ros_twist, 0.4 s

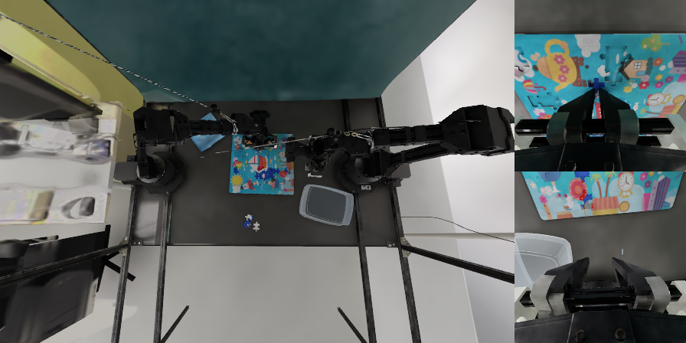R 22 -213 124, 0 -1 -100, 100 -8 1, 34. L 119 -6 17, -1 0 -100, -4 -100 0, 3. Camera -156 -10 807, 20 2 -98, 0 -100 -2

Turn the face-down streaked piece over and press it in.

right_twist: {linear: {x: 0.000, y: 0.000, z: 0.000}, angular: {x: 0.00, y: 0.00, z: 0.00}}
right_gripper: {position: 0.035}
left_twist: {linear: {x: -0.138, y: 0.008, z: 0.074}, angular: {x: 0.00, y: -0.01, z: -0.01}}
left_gripper: {position: 0.034}
